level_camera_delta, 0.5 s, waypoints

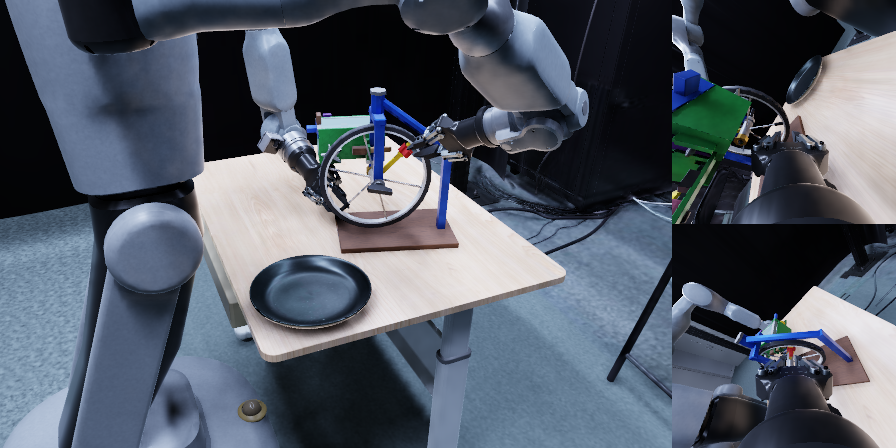R 145 424 1027, -59 50 64, 69 72 9, 20. L 10 575 1074, 49 27 -83, -54 84 -4, 27. Camera 628, 0 49 87, 100 1 0

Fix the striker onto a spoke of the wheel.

R510448459509508496480 L469482554500499500501
